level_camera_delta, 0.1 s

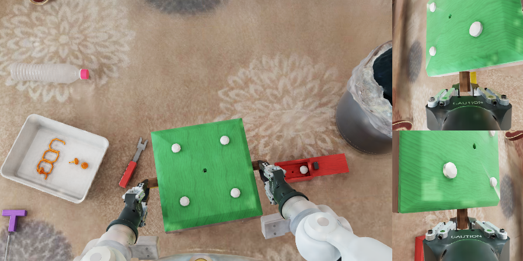R 164 1072 292, -27 68 68, -12 -72 68, 22. L -124 1071 242, 18 67 72, 11 72 -69, 22. Camera 1238, 0 94 34, 100 0 0

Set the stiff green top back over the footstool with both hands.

R501500500500500500515 L500501500500500500515
